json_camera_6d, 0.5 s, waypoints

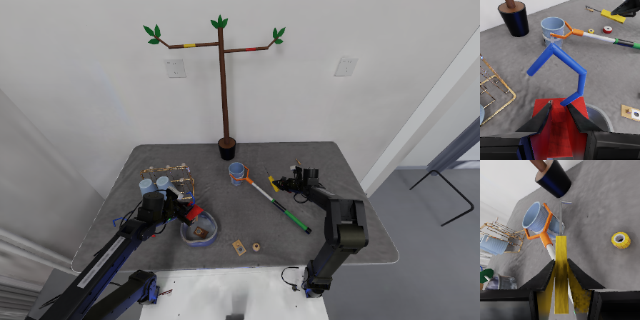R 173 112 920, -71 -7 70, 67 24 70, 14. L -203 185 762, 48 -6 88, 80 44 -41, 16. Camera 880, 1 -68 -73
{"right": {"position": [0.173, 0.112, 0.920], "rotation": [0.215, -0.969, 0.121, 0.672, 0.237, 0.702], "gripper": 0.014}, "left": {"position": [-0.203, 0.185, 0.762], "rotation": [0.360, -0.898, -0.255, 0.800, 0.437, -0.411], "gripper": 0.016}}

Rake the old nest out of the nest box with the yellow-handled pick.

{"right": {"position": [0.127, 0.136, 0.871], "rotation": [0.260, -0.923, 0.284, 0.498, 0.380, 0.780], "gripper": 0.000}, "left": {"position": [-0.203, 0.186, 0.762], "rotation": [0.360, -0.898, -0.254, 0.799, 0.438, -0.412], "gripper": 0.000}}
